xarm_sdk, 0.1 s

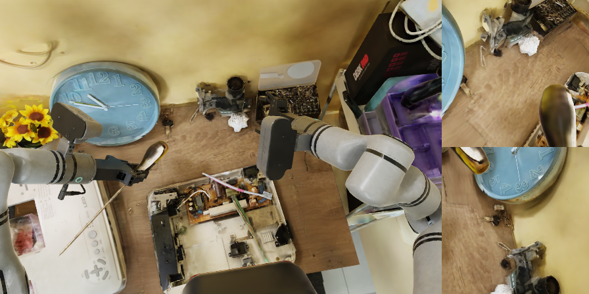R 420 -127 264, 62 29 -73, 78 -20 59, 64. L 363 153 196, 13 -54 -83, -70 -64 30, 25. Camera 109 12 962, 34 -5 -94, -16 -99 0
right.set_servo_cartesian([419.9, -127.4, 263.9, 140.8, -20.5, 91.6])
right.set_gripper_position(850)
left.set_servo_cartesian([363.2, 152.9, 196.2, 159.8, -27.8, -37.8])
left.set_gripper_position(331)

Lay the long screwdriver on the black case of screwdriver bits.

right.set_servo_cartesian([410.9, -118.2, 269.7, 140.6, -15.5, 97.5])
left.set_servo_cartesian([369.0, 122.5, 203.7, 157.2, -26.9, -39.3])
left.set_gripper_position(0)
